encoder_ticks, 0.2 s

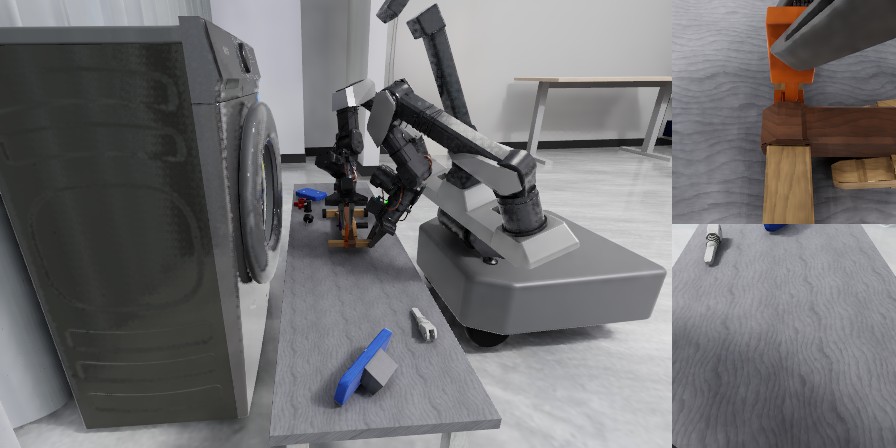R joints 47 134 -75 -18 11 -44, 300 82 380, 8 65 -75, 100 -9 3, 8. L joints -53 136 -27 -65 34 -32, 231 91 329, 51 -11 -85, -9 -99 7, 19. Camera 451 1023 770, -12 -92 -37, -99 13 -1
2582,3578,1193,1848,2176,1552,8,1448,3598,1741,1311,2437,1686,19

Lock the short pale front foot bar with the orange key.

2577,3589,1189,1842,2182,1544,0,1448,3598,1741,1311,2436,1686,0
